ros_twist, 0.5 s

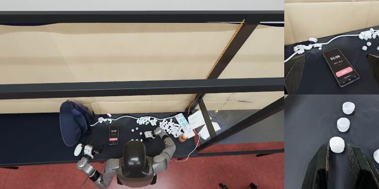R 221 -48 13, -27 82 -51, 95 30 -1, 21. L 168 273 184, 89 -38 -23, -39 -92 4, 82. Camera -81 -13 1233, 53 -3 -85, -1 -100 2

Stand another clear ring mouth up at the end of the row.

right_twist: {linear: {x: 0.000, y: -0.002, z: 0.007}, angular: {x: -0.37, y: -0.12, z: 0.01}}
right_gripper: {position: 0.054}
left_twist: {linear: {x: 0.000, y: 0.000, z: 0.000}, angular: {x: 0.00, y: 0.00, z: 0.00}}
left_gripper: {position: 0.082}
